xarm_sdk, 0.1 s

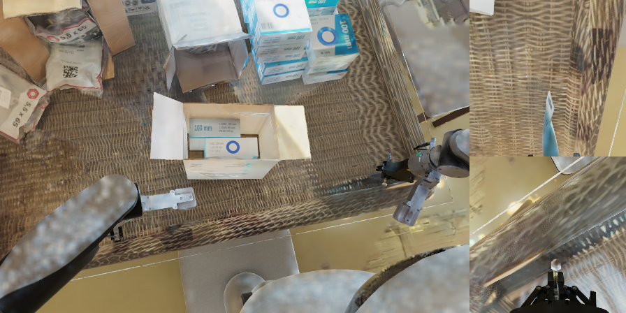R 275 -371 17, 1 0 -100, 51 86 1, 4. L 256 347 64, -2 20 -98, -100 -9 0, 54. Camera 187 171 855, 23 -15 -96, -15 -98 12
right.set_servo_cartesian([275.3, -370.6, 17.4, 179.6, 0.4, 149.4])
right.set_gripper_position(54)
left.set_servo_cartesian([256.1, 346.6, 63.7, 179.7, 11.8, -84.9])
left.set_gripper_position(664)

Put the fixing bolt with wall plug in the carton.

right.set_servo_cartesian([273.4, -370.0, 16.3, 179.8, 0.0, 149.4])
right.set_gripper_position(0)
left.set_servo_cartesian([256.0, 346.6, 63.7, 179.7, 11.8, -84.8])
left.set_gripper_position(660)
